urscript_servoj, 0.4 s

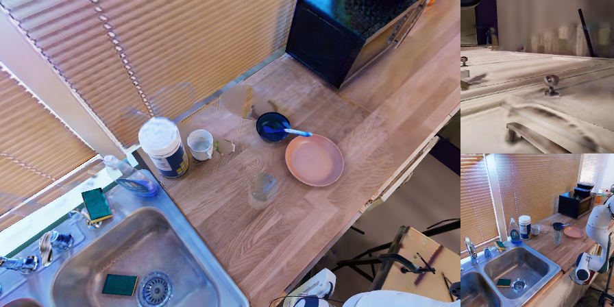R joints 8 23 14 -153 -76 124 -35, 303 -25 97, 9 -76 -64, 14 65 -75, 29. Camera 511 168 1025, 27 -35 -90, -79 -61 0
servoj([0.1312, 0.3968, 0.2357, -2.6759, -1.3279, 2.1642, -0.6057])
rq_move(163)

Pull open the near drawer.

servoj([0.1621, 0.3772, 0.2808, -2.7649, -1.2937, 2.1758, -0.5194])
rq_move(176)
